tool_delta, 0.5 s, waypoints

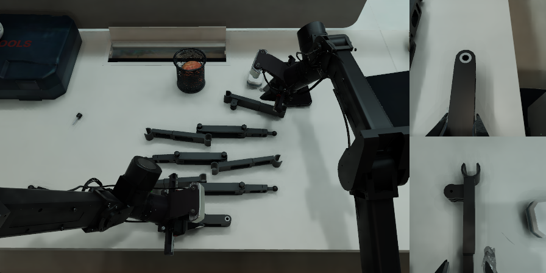R 147 655 528, -55 81 20, 34 0 94, 23. L -19 696 209, 79 61 0, -1 1 -100, 19. Camera 724, -1 85 52, 100 1 0

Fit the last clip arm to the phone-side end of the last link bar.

R492500533499500500501 L498500498501498499515
